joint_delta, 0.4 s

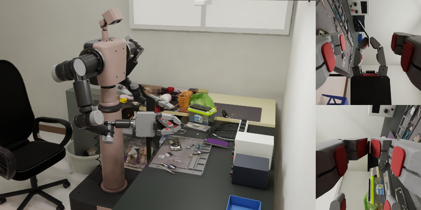R joints -72 76 4 -66 89 -57 38, 513 -88 147, 92 38 -3, -1 -5 -100, 8. L joints -53 -94 142 -109 -45 -10 -15, 422 7 145, 80 -60 -2, -1 -4 100, 106. Camera 945 -1681 868, -32 88 -34, 94 34 0

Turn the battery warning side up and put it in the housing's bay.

R663347417411490687565499 L662529552469568329519500
